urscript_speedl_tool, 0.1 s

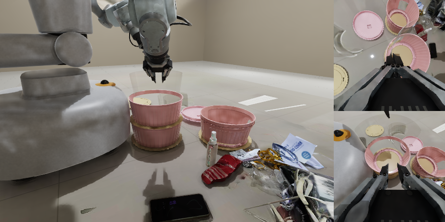R -29 133 648, 0 67 74, 100 -1 1, 23. L -45 130 883, 45 89 -11, 3 -13 -99, 2. Camera 445, 0 36 93, 100 0 0

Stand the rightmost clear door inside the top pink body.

speedl(in_tool([0.000, 0.000, 0.000, 0.00, 0.00, 0.00]), a=5) # right
rq_move(189) # right
speedl(in_tool([-0.005, -0.010, 0.065, -0.01, 0.07, 0.02]), a=5) # left
rq_move(255) # left
